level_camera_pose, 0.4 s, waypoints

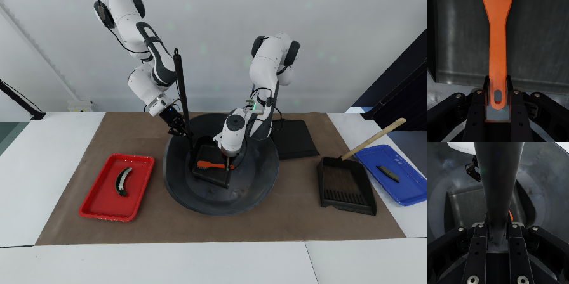R -98 593 465, 66 65 -38, -49 0 -87, 21. L 94 758 386, 1 100 0, 13 0 99, 24. Camera 803, 2 81 58, 100 -3 0
R476648366566565462451500413021 L523690347501600500513500599024

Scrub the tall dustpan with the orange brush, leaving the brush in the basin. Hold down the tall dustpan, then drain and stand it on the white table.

R476649366566566463451500413000 L525690347500600500587500550000
